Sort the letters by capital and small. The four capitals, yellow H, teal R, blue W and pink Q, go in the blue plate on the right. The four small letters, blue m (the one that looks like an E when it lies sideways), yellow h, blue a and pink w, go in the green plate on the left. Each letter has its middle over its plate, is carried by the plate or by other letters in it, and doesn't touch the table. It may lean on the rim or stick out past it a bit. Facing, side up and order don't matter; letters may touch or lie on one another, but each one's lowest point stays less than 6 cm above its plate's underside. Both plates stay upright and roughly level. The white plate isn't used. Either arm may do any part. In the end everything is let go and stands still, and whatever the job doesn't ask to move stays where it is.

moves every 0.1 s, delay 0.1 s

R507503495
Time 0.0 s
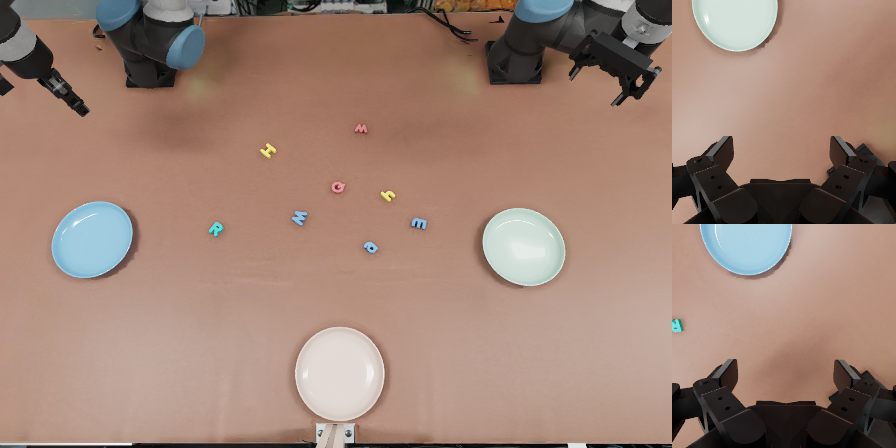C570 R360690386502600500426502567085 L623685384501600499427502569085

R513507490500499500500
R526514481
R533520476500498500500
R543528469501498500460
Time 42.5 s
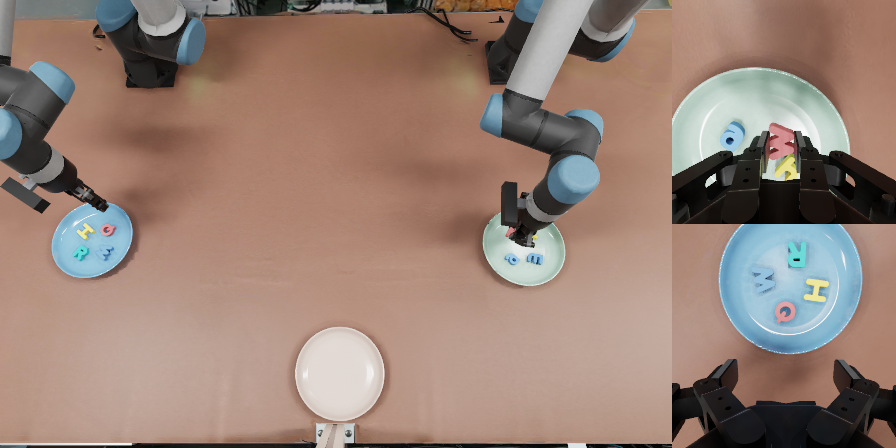C570 R353731348500600500415500553085 L602751333500600500514500599021

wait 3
L500506500
L500511500
L500515500
L500515500
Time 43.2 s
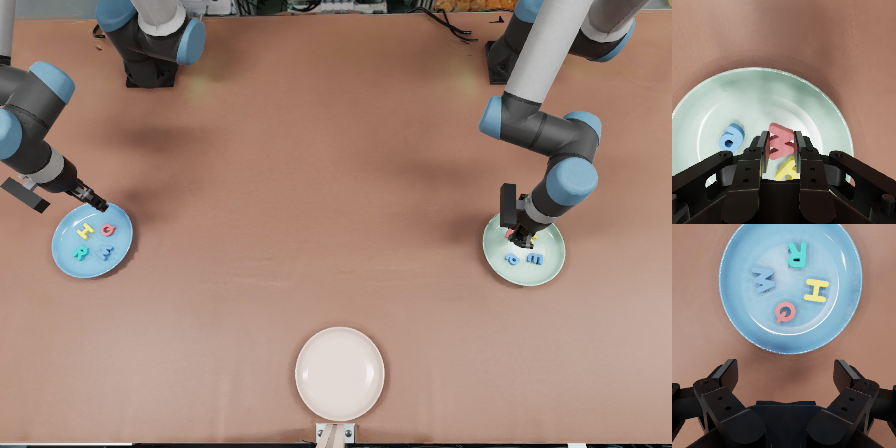C570 R353731348500600500415500553085 L602753333500600500514500599021

L500513501
L501510501
L501506501500500500514
L500504501500500500512
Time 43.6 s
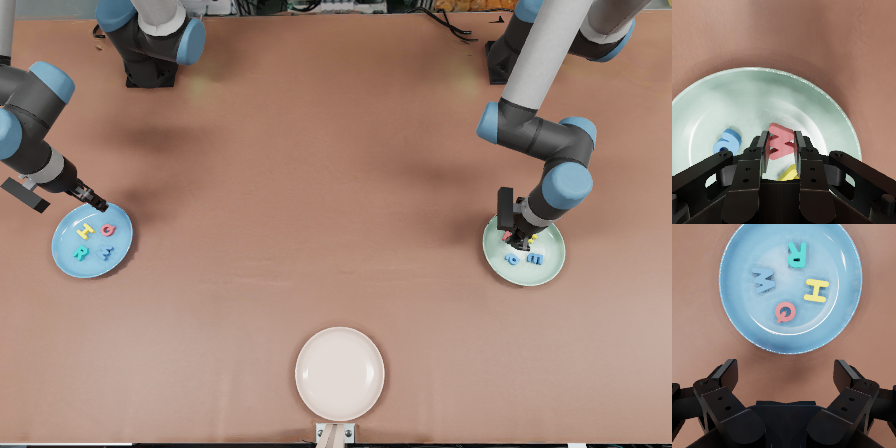C570 R353731348500600500415500553085 L602757333500600500514500599021

L500502501500500500512
L500501501500500500507
hold
hold
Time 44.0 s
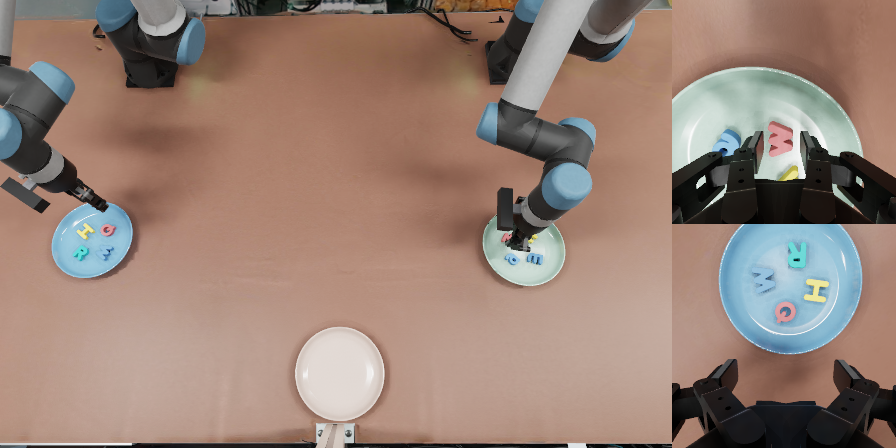C570 R353731348500600500415500553085 L602758333500600500514500599033

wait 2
L500492501
L501483501
L503469500
L504461498
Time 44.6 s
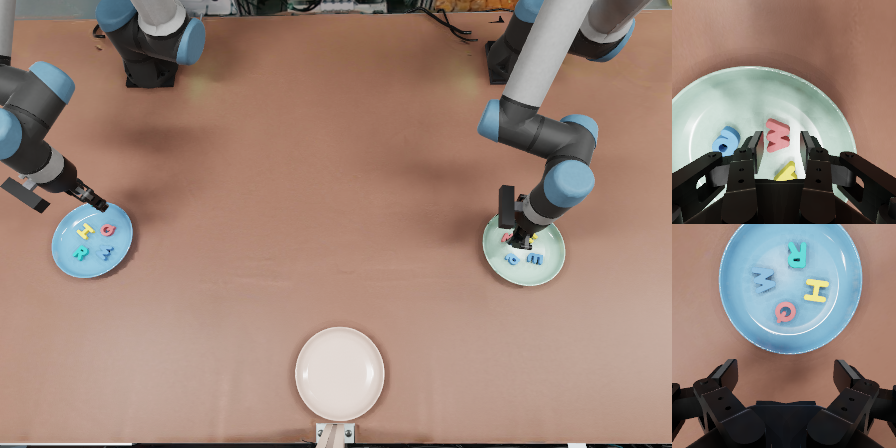C570 R353731348500600500415500553085 L602755333500600500514500599033

L508456497500500500540
L510456497500500500540
L515459497500500500540
L517462496499500500540
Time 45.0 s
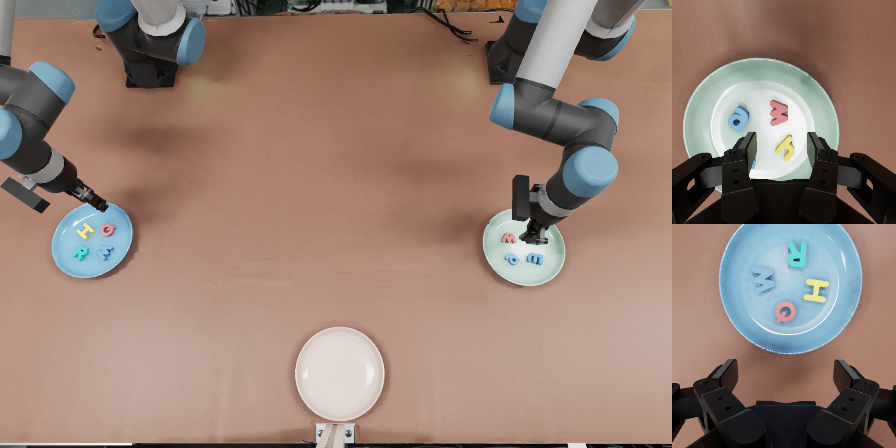C570 R353731348500600500415500553085 L605740333500600501514499599051

L516472496499500500528
L512480497499500500517
L507490498500500500506
L503494499
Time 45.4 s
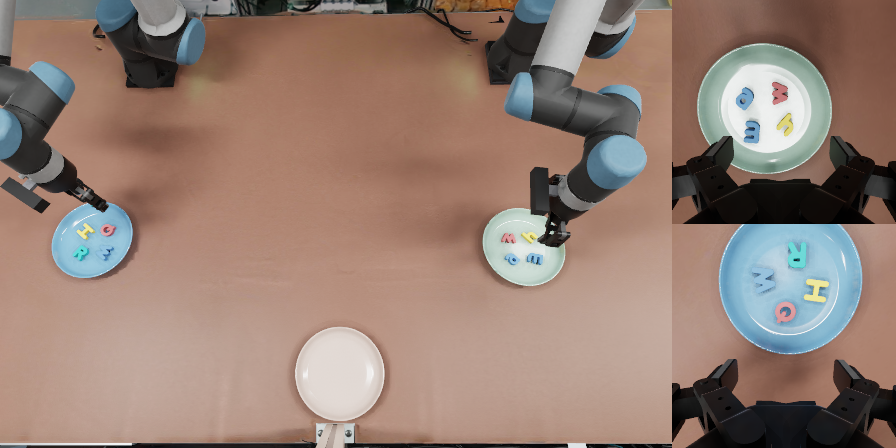C570 R353731348500600500415500553085 L610732332500600501514499599085

L501497499
L500497499
L500497499
L500497499
